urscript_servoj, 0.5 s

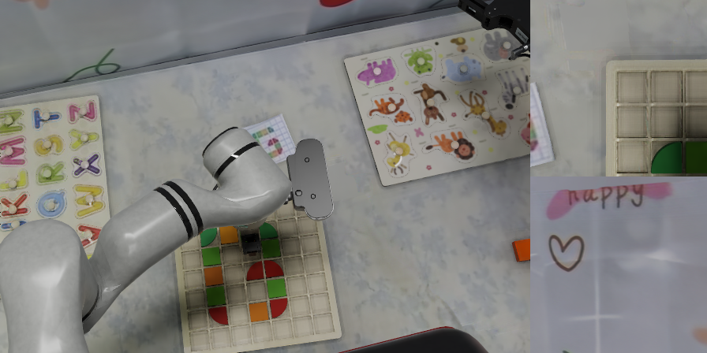R joints 10 115 -55 -86 -109 -50 122, 519 -332 239, 94 24 -24, 24 -97 -2, 64. L joints -75 -109 142 58 110 74 -149, 322 33 27, 1 0 -100, -99 11 -1, 31. Camera 127 58 976, 27 -7 -96, -24 -97 0
servoj([0.1719, 2.0123, -0.9657, -1.5070, -1.9035, -0.8798, 2.1225]) # right
rq_move(0) # right
servoj([-1.3019, -1.9020, 2.4743, 1.0179, 1.9161, 1.2957, -2.6085]) # left
rq_move(134) # left

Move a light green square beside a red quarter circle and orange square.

servoj([-1.2896, -1.9133, 2.4890, 1.0081, 1.9313, 1.2750, -2.6098]) # left
rq_move(137) # left
